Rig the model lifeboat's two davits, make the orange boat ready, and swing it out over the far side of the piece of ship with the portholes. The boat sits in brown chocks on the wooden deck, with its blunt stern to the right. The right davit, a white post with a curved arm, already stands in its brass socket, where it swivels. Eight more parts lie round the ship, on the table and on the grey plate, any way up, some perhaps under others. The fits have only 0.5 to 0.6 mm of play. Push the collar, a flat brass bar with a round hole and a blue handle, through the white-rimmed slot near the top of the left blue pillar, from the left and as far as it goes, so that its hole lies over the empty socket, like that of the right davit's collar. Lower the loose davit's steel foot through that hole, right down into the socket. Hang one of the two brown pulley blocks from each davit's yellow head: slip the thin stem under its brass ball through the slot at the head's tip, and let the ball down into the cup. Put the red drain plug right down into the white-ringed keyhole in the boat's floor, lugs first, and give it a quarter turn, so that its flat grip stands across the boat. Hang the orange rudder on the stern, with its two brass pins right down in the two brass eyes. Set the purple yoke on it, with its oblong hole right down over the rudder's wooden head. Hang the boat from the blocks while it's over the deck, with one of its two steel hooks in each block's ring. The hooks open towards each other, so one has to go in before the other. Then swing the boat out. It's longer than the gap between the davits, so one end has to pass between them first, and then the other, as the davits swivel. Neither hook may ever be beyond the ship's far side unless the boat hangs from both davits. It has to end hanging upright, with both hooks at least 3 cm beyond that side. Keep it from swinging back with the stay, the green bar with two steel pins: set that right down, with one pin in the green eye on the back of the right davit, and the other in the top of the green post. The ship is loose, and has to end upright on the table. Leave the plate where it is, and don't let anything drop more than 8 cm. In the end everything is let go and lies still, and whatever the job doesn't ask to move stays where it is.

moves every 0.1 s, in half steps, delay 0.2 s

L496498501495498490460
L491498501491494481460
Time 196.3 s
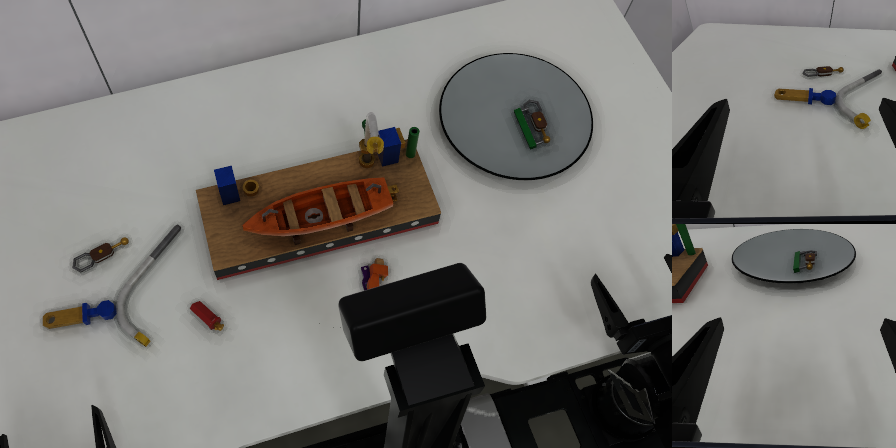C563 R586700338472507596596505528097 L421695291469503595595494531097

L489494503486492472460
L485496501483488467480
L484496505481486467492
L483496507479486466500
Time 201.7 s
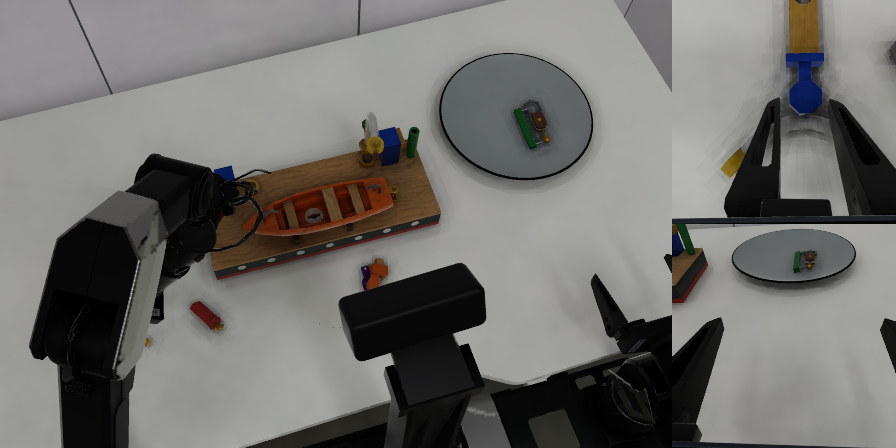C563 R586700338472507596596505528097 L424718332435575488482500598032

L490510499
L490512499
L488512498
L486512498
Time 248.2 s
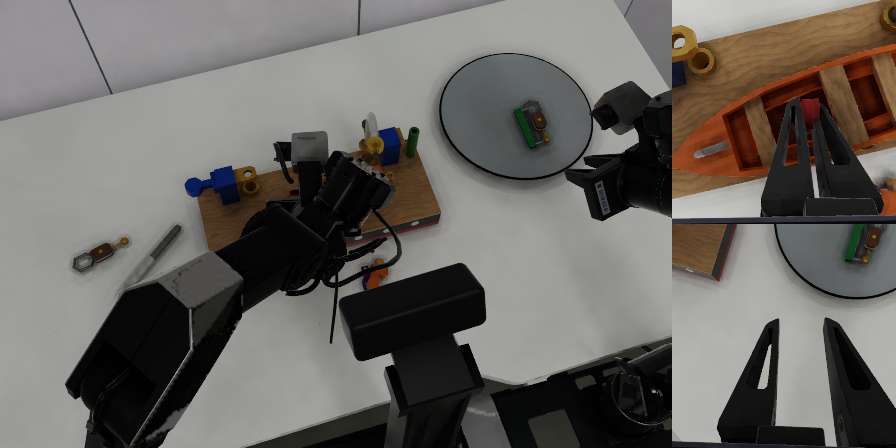C563 R567680361465572560586500551028 L489704364495571570600501507009

L504498495
L504498495
L503498497
hold
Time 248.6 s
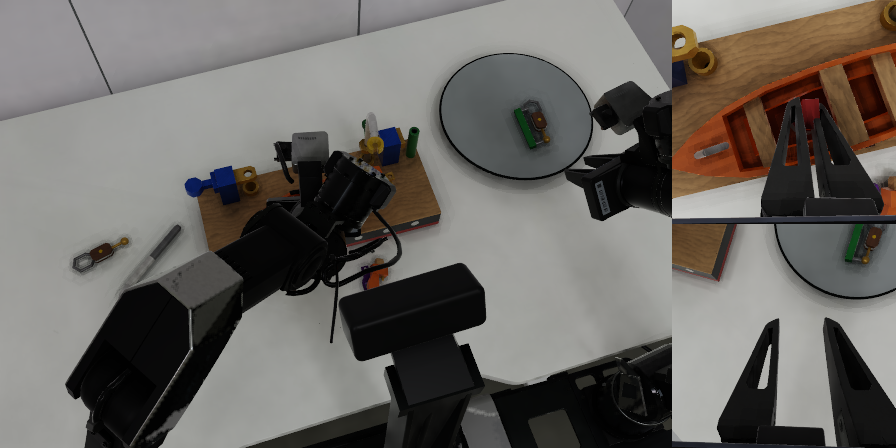C563 R567680361465572560586500551028 L489704364495571570600501506009

hold
hold
L501496498
L500490500501502498492
L502490501501508496492
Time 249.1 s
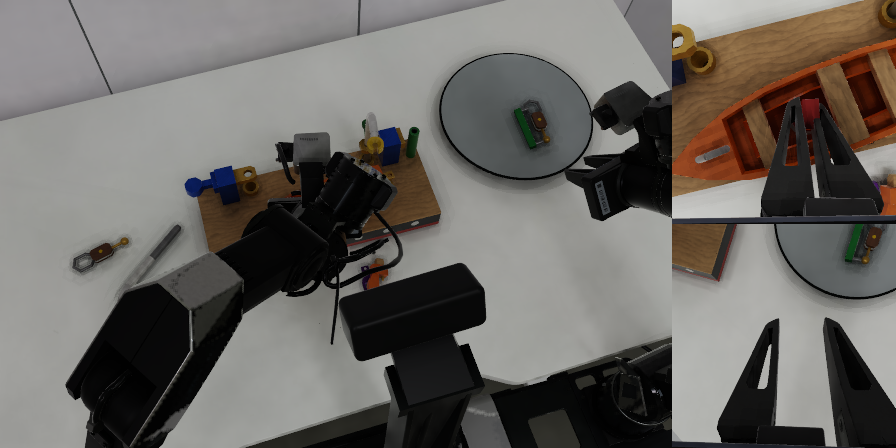C563 R567680361465572560586500551028 L490704363495571570600502506009

L503486505504510495492
L500484506504514495492
L500486506504516495492
L498486506506508495492
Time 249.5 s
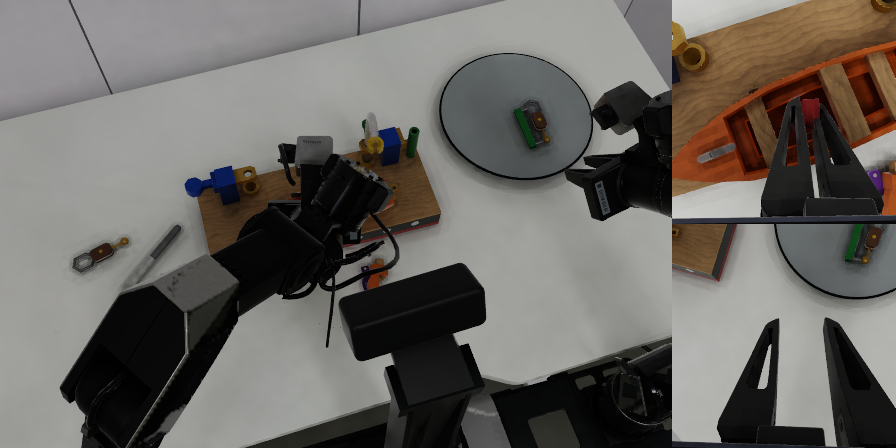C563 R567680361465572560586500551028 L490705362500573568600502498009

L498486506506502495492
L499486508
L499488508
L499488508
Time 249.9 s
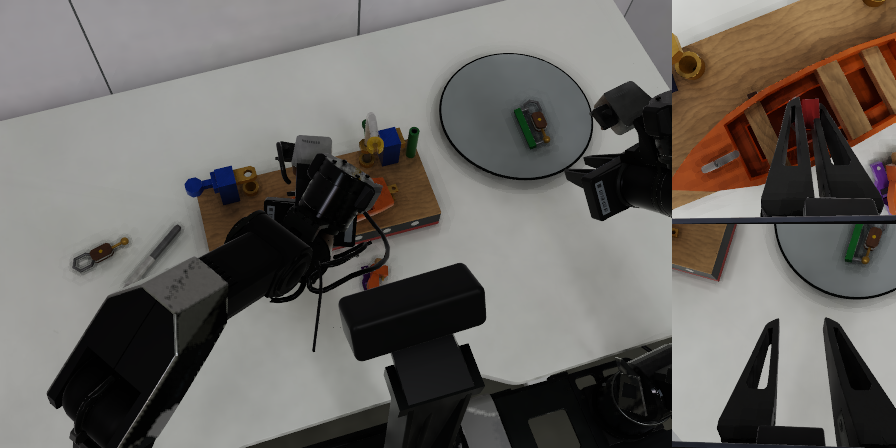C563 R567680361465572560586500551028 L490705362504573568600502492009

L500488506
L500490506
L500492506
L501494504
L499496502
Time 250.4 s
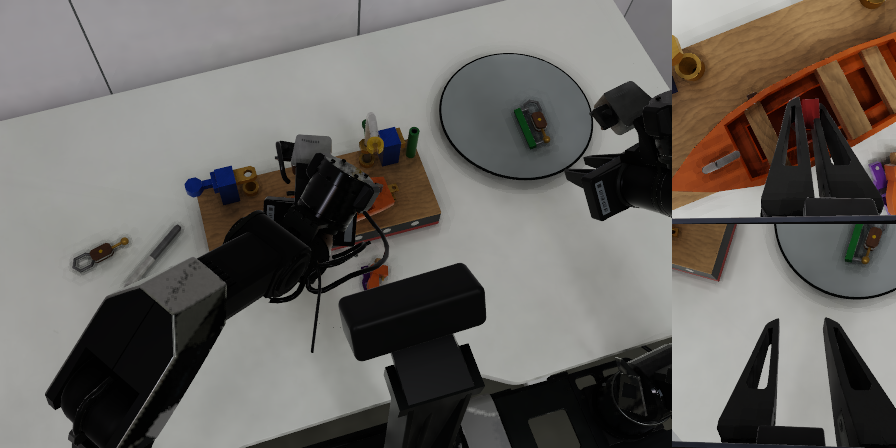C563 R567680361465572560586500551028 L490704362505573569600501492009

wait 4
L499500504
L498500506
L498502506
L499506504
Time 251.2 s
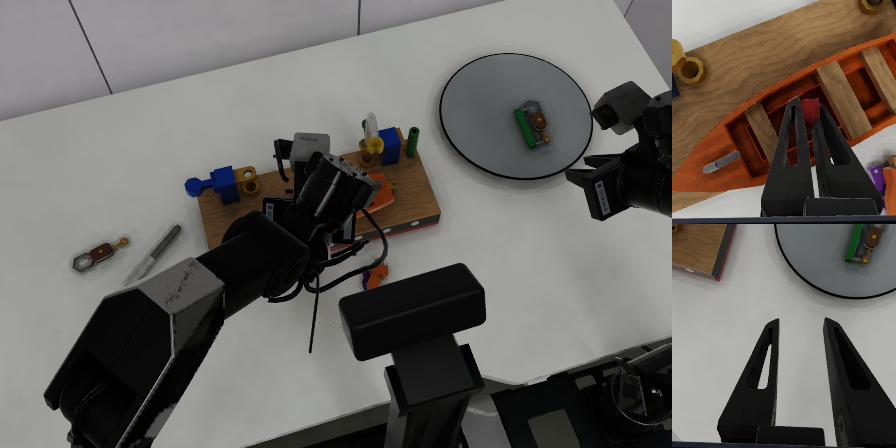C563 R567680361465572560586500551028 L490704363505572569600500492009

L501510503
L500512500
L500512500
L500514500
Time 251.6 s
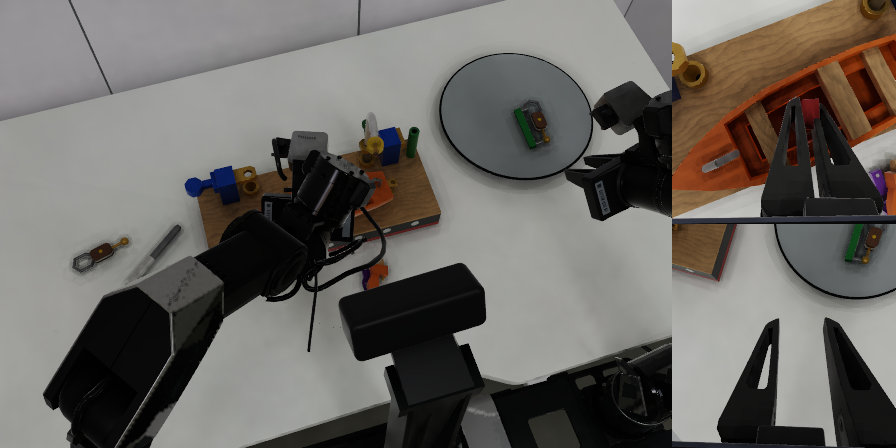C563 R567680361465572560586500551028 L490704363506571570600500492009

L500514500
L500514500
L500512500
L501510498
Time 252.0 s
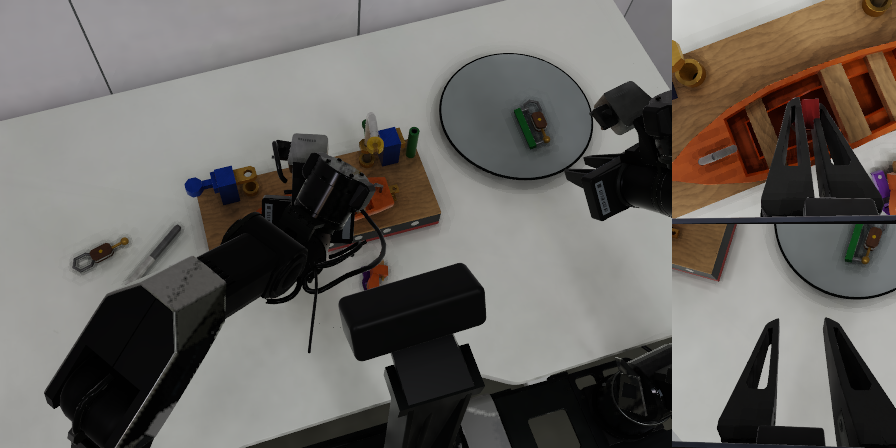C563 R567680361465572560586500551028 L490705363506571570600500492009

L501510498
L501508498
L501508498
L501508498
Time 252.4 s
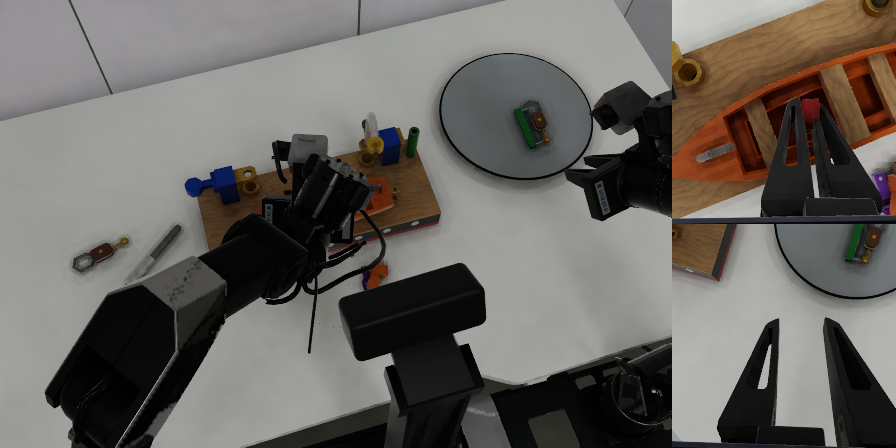C563 R567680361465572560586500551028 L490705363506571570600499492009

L501504498
hold
hold
L501502498499492502492
